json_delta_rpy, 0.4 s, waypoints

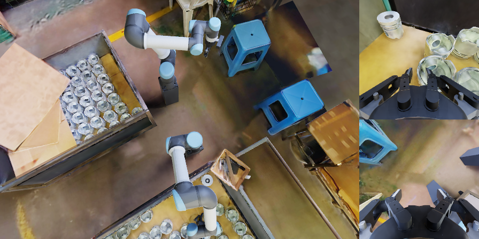R -329 -282 488, 2 1 -100, 68 73 2, 85. L 117 851 82, -55 -38 -74, -57 82 0, 33. Camera 173 447 1809, -9 -23 -97, -93 36 0

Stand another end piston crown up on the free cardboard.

{"right": {"position": {"x": 0.0, "y": 0.0, "z": -0.1}}, "left": {"position": {"x": -4.1, "y": -1.9, "z": -3.6}, "rotation": {"roll": 0.0, "pitch": 0.2, "yaw": 0.1}, "grip": 0.38}}
